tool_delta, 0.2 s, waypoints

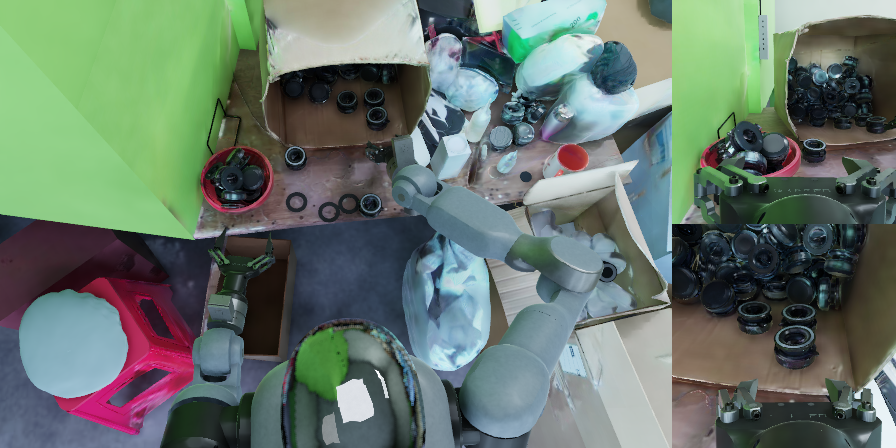R 115 1192 662, -17 64 75, 97 -2 23, 73. L -215 1101 375, 11 24 97, 99 0 -11, 103. Camera 1257, -1 94 33, 100 1 0

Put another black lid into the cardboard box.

R386436360509499495501
